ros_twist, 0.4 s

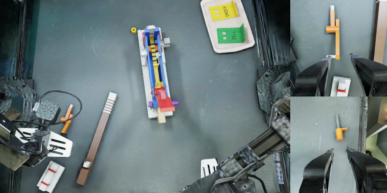R -259 -221 67, 11 -64 -76, -99 -10 -7, 19. L -112 268 82, 32 -7 -94, -28 -96 -2, 31. Camera -199 8 874, 24 0 -97, -4 -100 -1

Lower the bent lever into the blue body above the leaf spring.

right_twist: {linear: {x: -0.003, y: -0.006, z: -0.028}, angular: {x: -0.02, y: 0.07, z: 0.12}}
right_gripper: {position: 0.018}
left_twist: {linear: {x: 0.000, y: 0.000, z: 0.000}, angular: {x: 0.00, y: 0.00, z: 0.00}}
left_gripper: {position: 0.030}
